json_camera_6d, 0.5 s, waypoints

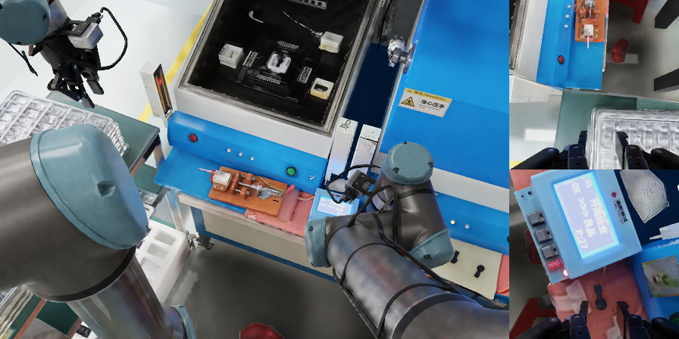R 267 135 1000, 7 47 88, 63 -70 33, 34. L -325 -147 911, 16 59 79, -30 80 -53, 34. Camera 937, 0 -54 -84
{"right": {"position": [0.267, 0.135, 1.000], "rotation": [-0.774, -0.530, 0.346, 0.629, -0.704, 0.329], "gripper": 0.034}, "left": {"position": [-0.325, -0.147, 0.911], "rotation": [0.941, 0.153, -0.301, -0.298, 0.795, -0.528], "gripper": 0.034}}

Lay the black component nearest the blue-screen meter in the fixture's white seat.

{"right": {"position": [0.267, 0.139, 1.007], "rotation": [-0.774, -0.530, 0.346, 0.629, -0.704, 0.329], "gripper": 0.034}, "left": {"position": [-0.325, -0.147, 0.911], "rotation": [0.941, 0.154, -0.302, -0.300, 0.794, -0.529], "gripper": 0.034}}
